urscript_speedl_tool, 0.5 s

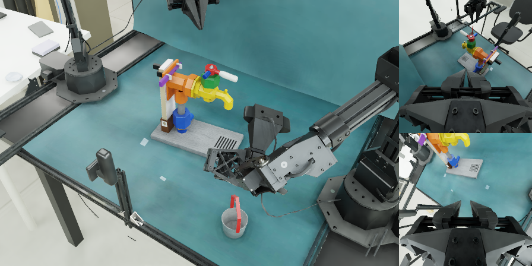R 67 608 540, -22 68 70, 94 35 -4, 25. L 0 503 980, 23 59 -77, -96 0 -28, 0. Camera 796, 0 69 73, 100 0 0

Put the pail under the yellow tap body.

speedl(in_tool([-0.079, 0.030, -0.029, -0.06, -0.02, -0.23]), a=5) # right
rq_move(155) # right
speedl(in_tool([0.000, -0.001, -0.001, 0.00, 0.00, 0.00]), a=5) # left
rq_move(255) # left
